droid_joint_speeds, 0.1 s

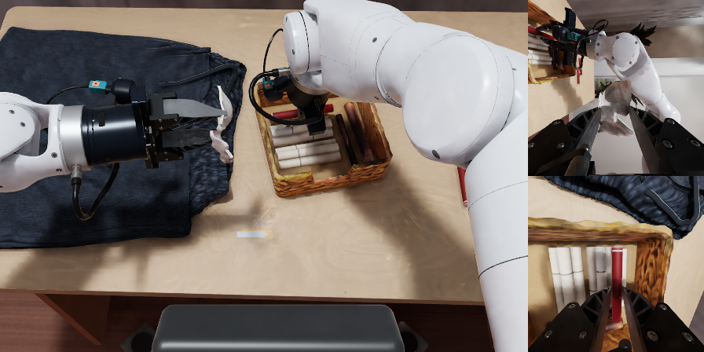R joints 4 -92 -62 -46 65 12 38, 579 -51 48, 25 6 -97, 95 18 26, 13. L joints 14 -22 14 -98 -144 43 -31, 393 65 274, 14 -99 -8, 1 -8 100, 38. Camera 8 3 851, 48 1 -88, 0 -100 -1

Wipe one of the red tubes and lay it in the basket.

[-0.12, -0.03, -0.02, 0.16, -0.01, -0.05, 0.02, 1.00, 0.00, 0.00, 0.00, 0.00, 0.00, 0.00, 0.00, 1.00]
